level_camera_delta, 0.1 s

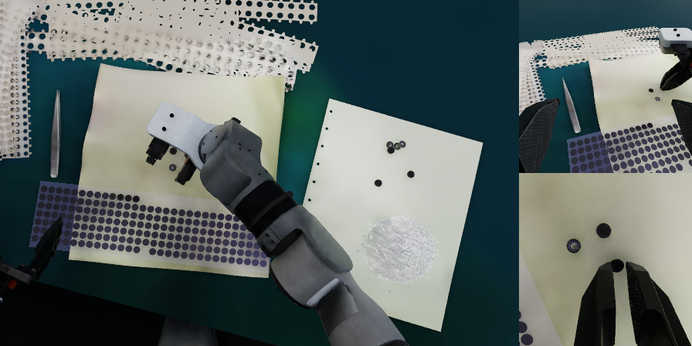R -95 848 181, -37 91 18, 46 1 89, 9. L -279 707 80, 38 31 87, 92 -6 -38, 82. Camera 864, 0 98 17, 100 0 0

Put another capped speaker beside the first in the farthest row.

R500500500500500500493 L500500500
